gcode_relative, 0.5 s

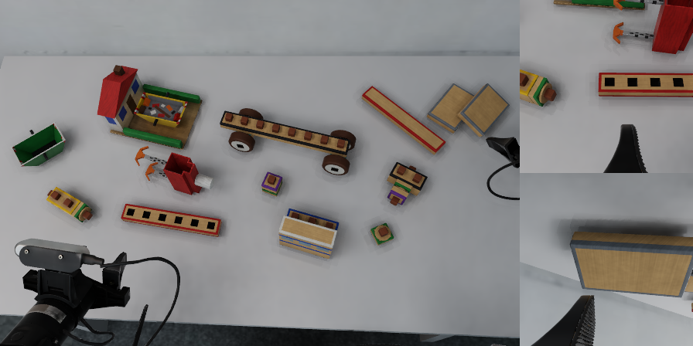R 450 -428 67, 58 42 -69, -67 74 -11, 99. L 171 274 172, 75 -11 -65, -17 -99 -2, 56. Camera 1 -6 849, 41 6 -91, 1 -100 -6

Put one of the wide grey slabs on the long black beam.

T1 G91 G1 X7.1 Y-1.4 Z3.7 A-12.4 B-7.5 C15.6 S99.6
T2 G91 G1 X0.0 Y0.0 Z0.0 A0.0 B0.0 C0.0 S56.7
